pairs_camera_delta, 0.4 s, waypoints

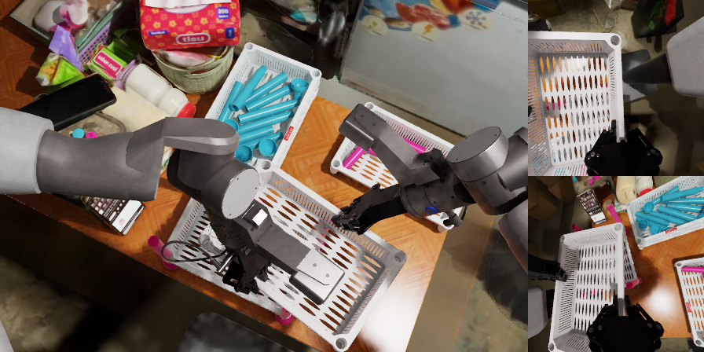R 121 64 781, -55 28 79, 58 -56 60, 13. L -10 155 744, 15 62 77, -61 67 -42, 15. Camera 1018, 0 -34 -94

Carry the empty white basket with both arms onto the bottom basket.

R: position x=-57 y=-27 z=+12 rotation rx=+0.0 ry=-2.7 rz=-6.6 grip=-13 | L: position x=-45 y=-13 z=+7 rotation rx=+0.1 ry=-2.3 rz=-6.5 grip=-15
